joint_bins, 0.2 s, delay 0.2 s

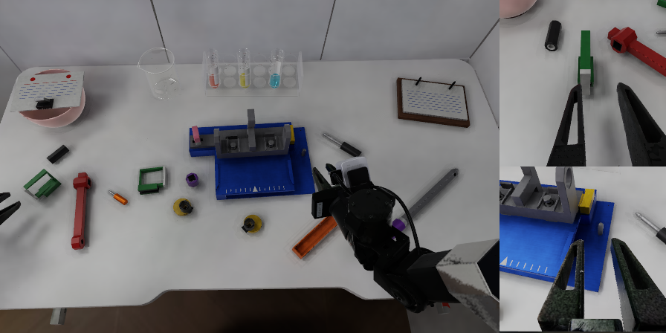R joints 38 103 -25 -59 -20 9, 358 -125 110, 90 26 -35, 28 -96 0, 20. L joints 51 118 -55 16 -71 79, 318 475 69, 76 -56 -34, -59 -80 0, 26. Camera 68 17 696, 46 -1 -89, -1 -100 0

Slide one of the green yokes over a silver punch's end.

128 128 128 128 128 128 53 127 135 122 135 127 136 69
